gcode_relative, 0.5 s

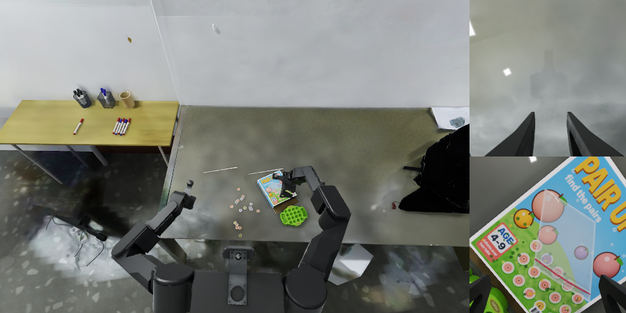R 552 -226 84, 4 34 -94, 99 -17 -2, 94. L 454 279 81, 27 -7 -96, -26 -97 0, 28. Camera -82 -12 1330, 56 4 -83, 4 -100 -2

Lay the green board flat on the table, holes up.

T1 G91 G1 X-44.3 Y-50.6 Z2.4 A0.3 B-0.7 C11.9 S89.3
T2 G91 G1 X0.0 Y0.0 Z0.0 A0.0 B0.0 C0.0 S28.5
